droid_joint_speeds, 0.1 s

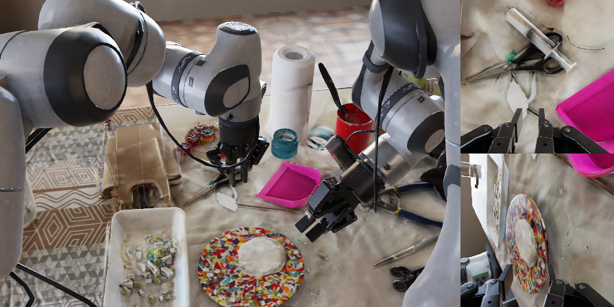R joints 13 25 -24 -133 58 103 -73, 391 -199 60, -25 80 -55, 15 -53 -83, 45. L joints -14 41 -24 -95 20 131 -61, 559 -92 64, -1 -1 -100, 24 -97 1, 23. Camera -349 82 887, 76 -13 -63, -17 -99 0

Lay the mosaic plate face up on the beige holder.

[-0.01, 0.00, 0.01, 0.01, 0.00, 0.00, 0.00, 0.49, 0.00, -0.01, 0.00, -0.01, 0.00, 0.01, 0.00, 0.73]
